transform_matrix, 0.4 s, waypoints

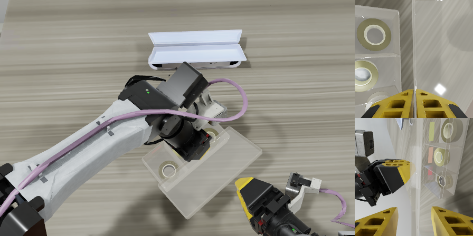R 135 -80 174, 74 56 -38, -30 -23 -92, 33. L 233 -6 132, -10 -47 -88, -73 -57 38, 2. Camera 39 51 766, 39 -2 -92, -4 -100 0
right matrix: 0.603 -0.301 0.739 0.135 -0.798 -0.235 0.556 -0.080 0.006 -0.924 -0.382 0.174; gripper: 0.033
left matrix: 0.681 -0.726 -0.097 0.233 -0.675 -0.571 -0.467 -0.006 0.284 0.383 -0.879 0.132; gripper: 0.002

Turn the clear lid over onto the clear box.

right matrix: 0.607 -0.303 0.735 0.134 -0.795 -0.240 0.558 -0.080 0.007 -0.922 -0.386 0.172; gripper: 0.034
left matrix: 0.681 -0.728 -0.077 0.243 -0.670 -0.576 -0.469 -0.011 0.297 0.371 -0.880 0.132; gripper: 0.000
